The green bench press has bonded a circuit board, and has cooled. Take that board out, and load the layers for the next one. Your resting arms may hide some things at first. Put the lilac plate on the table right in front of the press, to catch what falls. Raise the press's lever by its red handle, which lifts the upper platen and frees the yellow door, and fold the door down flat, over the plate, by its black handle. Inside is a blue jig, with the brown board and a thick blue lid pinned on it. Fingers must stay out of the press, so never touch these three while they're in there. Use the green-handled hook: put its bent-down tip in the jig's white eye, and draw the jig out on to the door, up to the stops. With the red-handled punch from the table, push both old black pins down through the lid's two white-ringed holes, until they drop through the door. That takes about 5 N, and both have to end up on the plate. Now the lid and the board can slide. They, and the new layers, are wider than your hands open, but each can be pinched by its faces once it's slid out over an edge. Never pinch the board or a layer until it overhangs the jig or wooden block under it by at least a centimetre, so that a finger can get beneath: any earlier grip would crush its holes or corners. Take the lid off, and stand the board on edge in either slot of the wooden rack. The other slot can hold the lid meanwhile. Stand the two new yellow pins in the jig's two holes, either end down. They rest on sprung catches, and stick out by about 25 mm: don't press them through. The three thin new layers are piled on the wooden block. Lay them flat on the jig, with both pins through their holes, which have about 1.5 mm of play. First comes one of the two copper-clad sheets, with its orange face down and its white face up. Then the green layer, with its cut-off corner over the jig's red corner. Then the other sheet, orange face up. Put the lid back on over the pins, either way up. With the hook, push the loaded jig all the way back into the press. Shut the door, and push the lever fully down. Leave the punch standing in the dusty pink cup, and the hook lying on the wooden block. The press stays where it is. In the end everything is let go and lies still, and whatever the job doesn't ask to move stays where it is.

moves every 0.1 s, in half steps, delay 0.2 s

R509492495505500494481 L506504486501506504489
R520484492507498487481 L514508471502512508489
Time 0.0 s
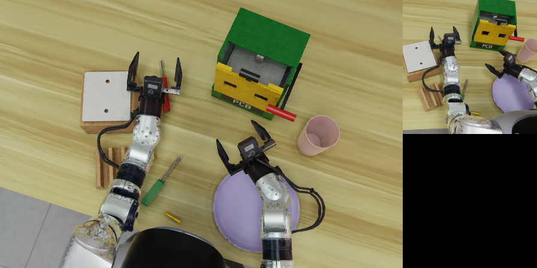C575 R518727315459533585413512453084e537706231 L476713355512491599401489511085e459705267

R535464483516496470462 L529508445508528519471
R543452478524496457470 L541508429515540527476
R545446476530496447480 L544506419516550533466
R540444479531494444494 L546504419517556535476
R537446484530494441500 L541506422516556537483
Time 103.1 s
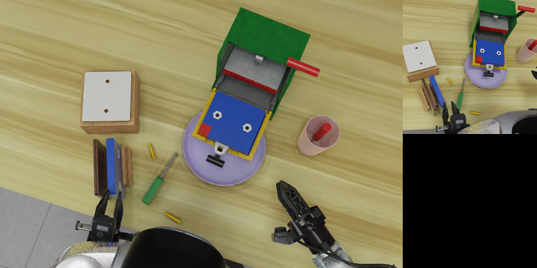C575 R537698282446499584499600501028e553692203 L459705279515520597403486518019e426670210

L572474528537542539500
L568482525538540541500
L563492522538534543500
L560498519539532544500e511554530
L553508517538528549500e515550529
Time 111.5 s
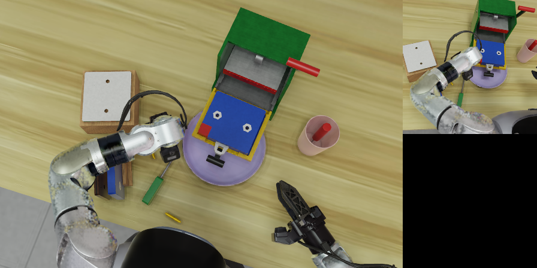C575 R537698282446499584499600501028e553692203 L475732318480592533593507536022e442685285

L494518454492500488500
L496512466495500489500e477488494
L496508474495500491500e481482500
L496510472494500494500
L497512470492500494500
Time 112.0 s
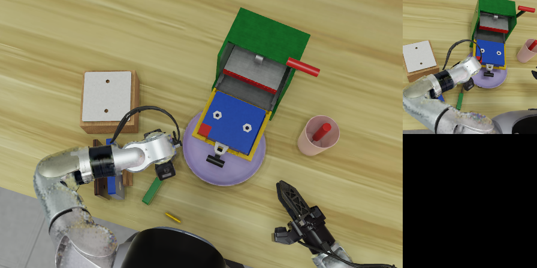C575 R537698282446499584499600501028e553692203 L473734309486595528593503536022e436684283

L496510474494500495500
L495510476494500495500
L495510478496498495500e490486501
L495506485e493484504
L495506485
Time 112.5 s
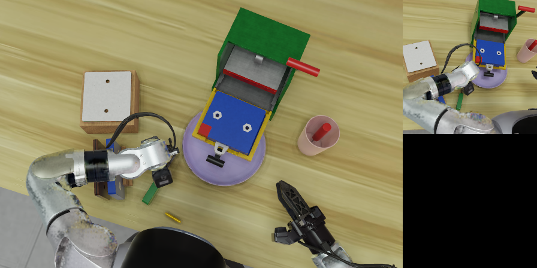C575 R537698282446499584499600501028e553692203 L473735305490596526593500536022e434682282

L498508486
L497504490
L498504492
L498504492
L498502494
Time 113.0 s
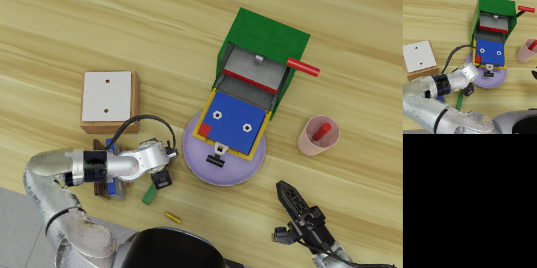C575 R537698282446499584499600501028e553692203 L473736304491596526593499536022e434680283

L499502496
hold
hold
hold
hold
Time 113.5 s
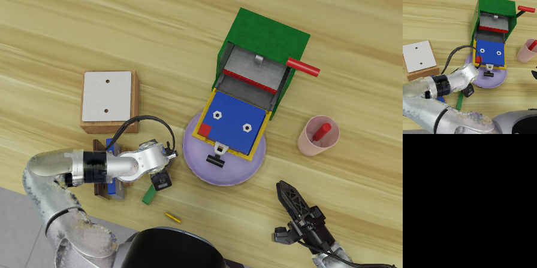C575 R537698282446499584499600501028e553692203 L472736303491596525593500537022e433681282

L500502500
L499506503
L497516505
L496526508
L496532508
L494532508e508500506
L494528508e508498506
L495524506
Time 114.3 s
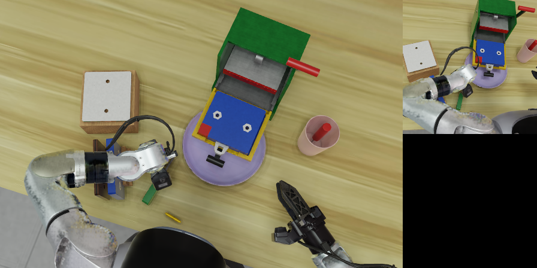C575 R537698282446499584499600501028e553692203 L472741305491597525593499537022e434682282

L495516504
L499506503
hold
hold
L497502499498500501479
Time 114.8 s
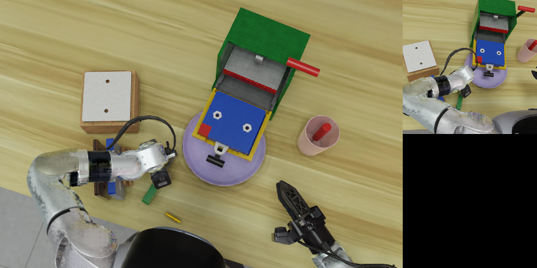C575 R537698282446499584499600501028e553692203 L472743305491596525593499537022e435682283

L498502501498500501479
L500502500500502500491
L500502500500502500495
L499502498500502500495
L499502498500500500495
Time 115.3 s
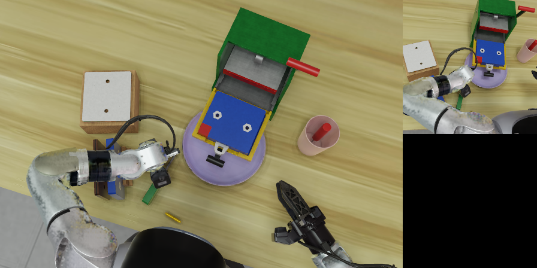C575 R537698282446499584499600501028e553692203 L471743306491596525593499537006e435681283

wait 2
L499502496
L499502496
L501494496
L499484496
L501460497497500499495
L503440501496496495495
L519432500487486479495
L529436497477474465495
L546438498469468453495
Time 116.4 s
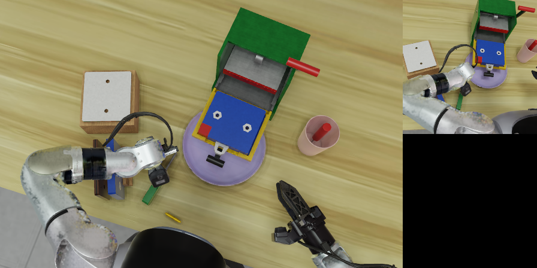C575 R537698282446499584499600501028e553692203 L471737305492597523592499539006e433678283

L557436503466468450495
L568436508465468448495
L571434514465466448495
L578434516464466446495
L579434519464468446495e519500513
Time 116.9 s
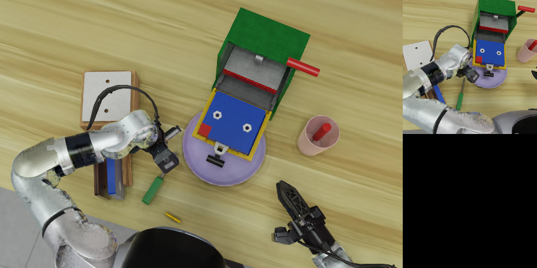C575 R537698282446499584499600501028e553692203 L482724305524597497575483564006e432675284

L582434523464468446495e524504516
L584436522465468448495
L589438523463468449495
L586438528463466449495
L587442530463466449495
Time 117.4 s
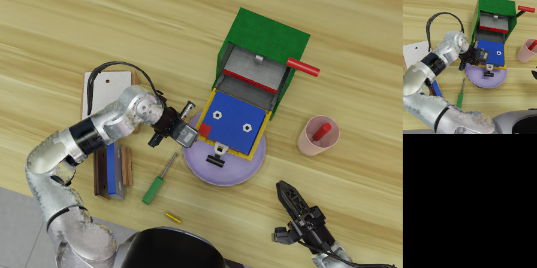C575 R537698282446499584499600501028e553692203 L499714307558580483553479582006e436677286

L585448532465464448495
L581460531466462450495
L579468532466460450495
L563492529471462454495
L548512525477464459495
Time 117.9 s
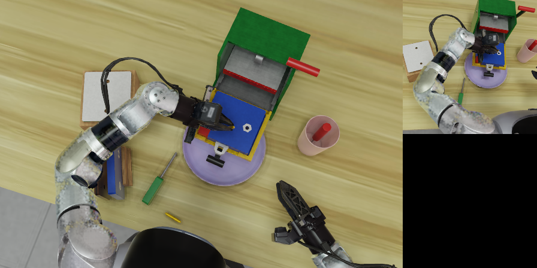C575 R537698282446499584499600501028e553692203 L520706312589544485520492598006e446686286

L523526520488478474495
L511528515498490486495
L502516512503496495495
L501504504
L502494499
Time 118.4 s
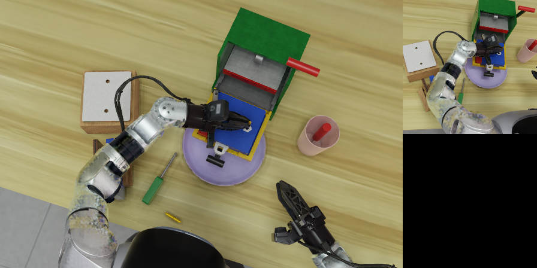C575 R537698282446499584499600501028e553692203 L526713315596527497503501600006e452693282

L502492499
L501492497
L502492499
L504492499
L502494499
L502494499
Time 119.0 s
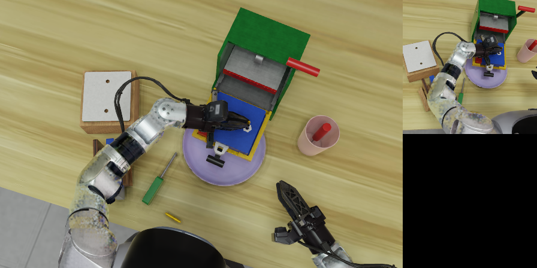C575 R537698282446499584499600501028e553692203 L526713315596527497503501600006e452693282

L502494499
L502496499
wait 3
L499502498
L499502498
L496506495
L493512490
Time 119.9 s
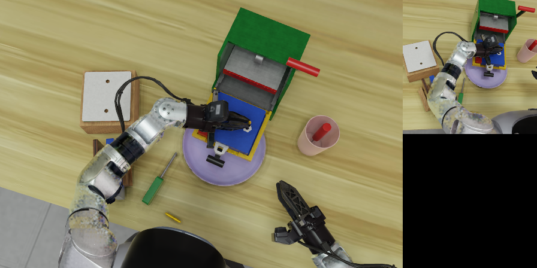C575 R537698282446499584499600501028e553692203 L526712315596527497503500600006e452693282

L493508492
L497504497
L500504500
L500508500
L501510502
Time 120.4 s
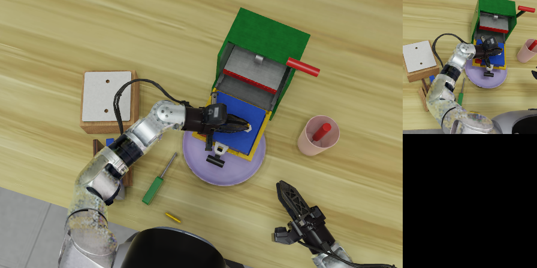C575 R537698282446499584499600501028e553692203 L526713314596526496504500600006e451694281

L501514504
L502514506
L502514508
L502514506
L502516506
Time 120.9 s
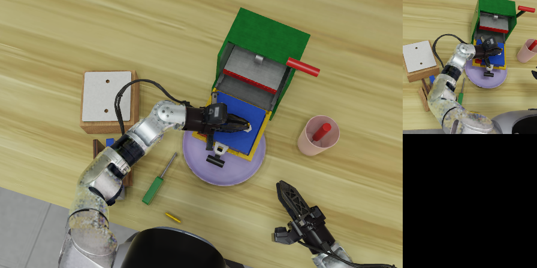C575 R537698282446499584499600501028e553692203 L526714314597526497503501600006e452694281

L501518502
L500520500
L500518500
L500512500
L498508501
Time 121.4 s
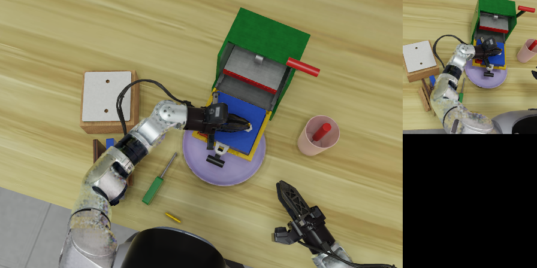C575 R537698282446499584499600501028e553692203 L527717315597526496504500600006e454694281

L499506498
L499506498
L500504500
L500504500
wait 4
L500500500500500500515
L500500500500500500515
L500500500500500500511
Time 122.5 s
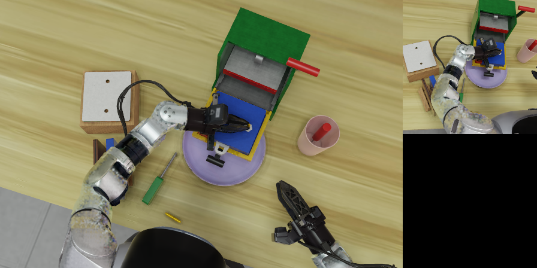C575 R537698282446499584499600501028e553692203 L526718315596526497503501600007e455694281

hold
L496496499
L489494499
L479484498
L470478499
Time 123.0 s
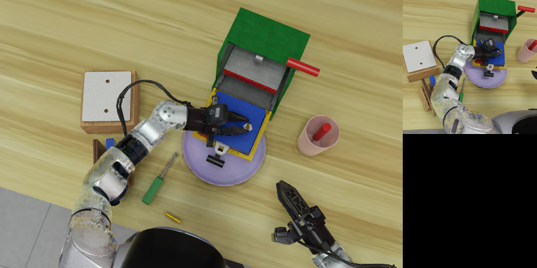C575 R537698282446499584499600501028e553692203 L526718315596527497503500600020e454694281

L446468489503506501514
L426466479506514505514
L414484451509522516518
L412502427510528524512
L417524406508530533507
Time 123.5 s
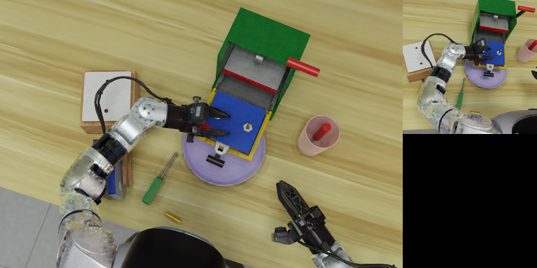C575 R537698282446499584499600501028e553692203 L514714314594532494508497600035e443692280

L424536398508532539500
L431550393510530547500
L433558393513530550500
L438564394516528552500
L438568396516526552500
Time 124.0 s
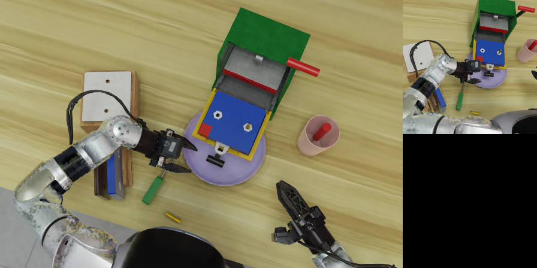C575 R537698282446499584499600501028e553692203 L495721294577560477531497595044e427685273

L437568398518524551500
L434568401520522550500
L455544436514514533500
L476522470507504517500
L489508491
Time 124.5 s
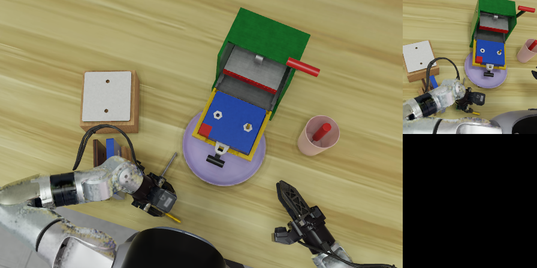C575 R537698282446499584499600501028e553692203 L482735272545586475549499587044e421680270

L494504494
L494504494
L494504494
L496502495
hold
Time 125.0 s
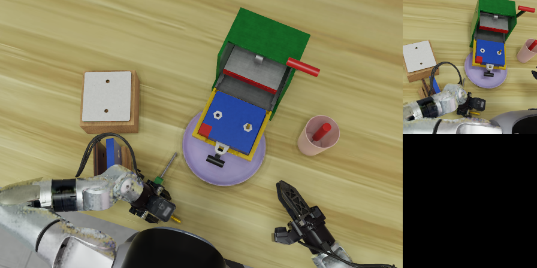C575 R537698282446499584499600501028e553692203 L480737270541588477550500587044e421681269

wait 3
L502504499
L504508499
L508516498
L508524498
L510530497
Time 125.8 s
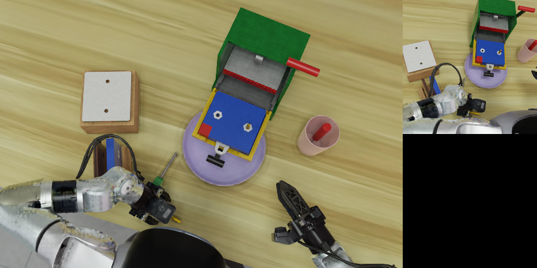C575 R537698282446499584499600501028e553692203 L480737269541588477550500587044e421682269

L510532497
L510528497
L508522498
L504512499
L502506499
